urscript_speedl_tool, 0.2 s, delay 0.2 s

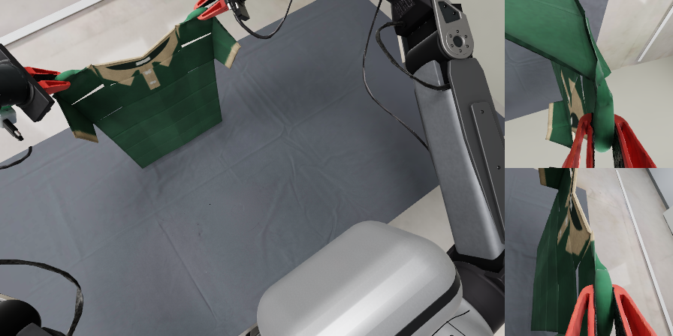R -98 430 475, -86 48 -16, -41 -48 78, 12. L -332 421 312, 21 73 65, -63 -40 67, 12. Camera 926, 0 94 33, 100 0 0

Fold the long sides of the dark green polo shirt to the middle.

speedl(in_tool([0.000, 0.000, 0.000, 0.00, 0.00, 0.00]), a=5) # right
rq_move(255) # right
speedl(in_tool([0.000, 0.000, 0.000, 0.00, 0.00, 0.00]), a=5) # left
rq_move(255) # left
